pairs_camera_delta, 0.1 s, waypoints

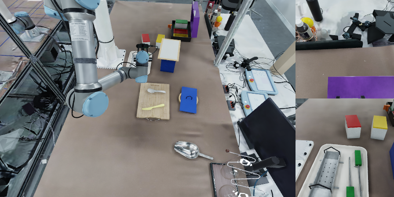R -38 -302 1200, -2 -18 98, 100 -1 2, 45. L 469 -1005 1529, 40 56 72, -12 82 -56, 35. Camera 994, 1 -57 -82

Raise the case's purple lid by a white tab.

R: position x=+0 y=+0 z=+0 grip=-1 | L: position x=+21 y=+1 z=+0 rotation rx=+0.6 ry=-4.5 rz=+2.5 grip=-35
